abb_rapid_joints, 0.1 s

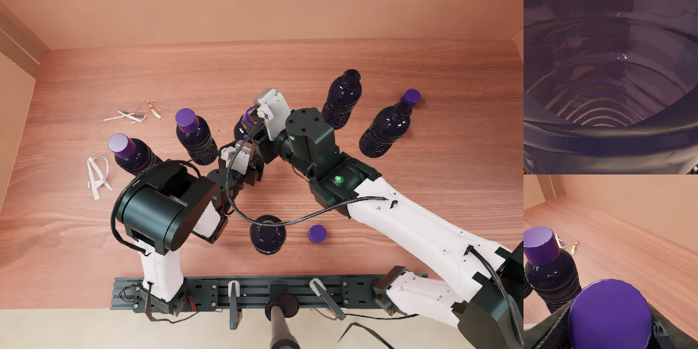R joints 41 85 55 8 0 -1, 355 46 249, 71 60 -38, 65 -76 0, 45. L joints -28 119 21 85 -3 0, 368 65 75, 88 -42 -21, -42 -91 0, 76. Camera 58 28 787, 31 1 -95, -2 -100 -2
T_ROB_R: MoveAbsJ [40.7,84.7,55.0,7.7,-0.3,-0.7], vmax, fine, tool0;
T_ROB_R: g_MoveTo 45.3;
T_ROB_L: MoveAbsJ [-28.2,119.1,21.3,85.3,-2.8,-0.2], vmax, fine, tool0;
T_ROB_L: g_MoveTo 76.0;

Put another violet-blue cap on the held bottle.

T_ROB_R: MoveAbsJ [40.9,87.6,56.4,8.2,0.2,-0.5], vmax, fine, tool0;
T_ROB_R: g_MoveTo 40.1;
T_ROB_L: g_MoveTo 70.0;
